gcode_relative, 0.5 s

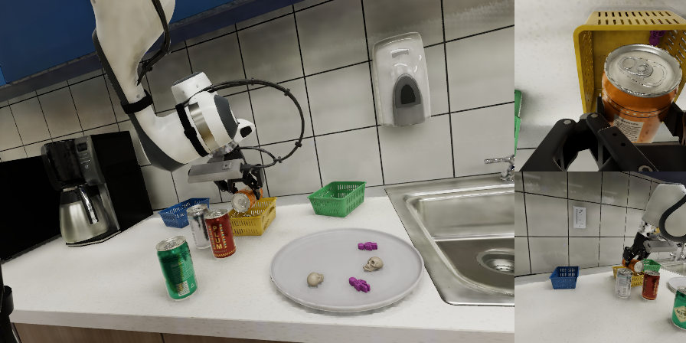R 626 21 96, 45 -3 -89, 5 100 -1, 57. Camera -39 -269 287, 92 34 -17, 31 -93 -20

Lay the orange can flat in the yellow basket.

G91 G1 X1.5 Y0.0 Z-38.8 A0.0 B0.0 C0.0 S16.8
